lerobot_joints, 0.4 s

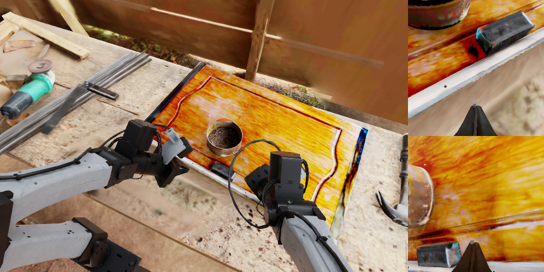R joints 22 83 44 -11 -4 51, 338 -77 91, 56 32 -76, -28 -80 -54, 0. L joints -5 72 28 -8 29 18, 285 124 74, 50 -53 -68, -59 -79 18, 0. Camera 27 -60 691, 51 24 -82, 43 -90 0
{"right_j1.pos": 22.5, "right_j2.pos": 83.1, "right_j3.pos": 43.8, "right_j4.pos": -10.9, "right_j5.pos": -4.5, "right_j6.pos": 50.5, "right_grip.pos": 0, "left_j1.pos": -4.7, "left_j2.pos": 71.9, "left_j3.pos": 27.9, "left_j4.pos": -7.8, "left_j5.pos": 29.3, "left_j6.pos": 17.5, "left_grip.pos": 0}

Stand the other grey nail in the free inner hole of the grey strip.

{"right_j1.pos": 21.9, "right_j2.pos": 78.4, "right_j3.pos": 31.2, "right_j4.pos": 8.9, "right_j5.pos": -8.7, "right_j6.pos": 29.9, "right_grip.pos": 0, "left_j1.pos": 4.8, "left_j2.pos": 86.6, "left_j3.pos": 22.2, "left_j4.pos": 25.8, "left_j5.pos": 49.5, "left_j6.pos": 30.3, "left_grip.pos": 0}
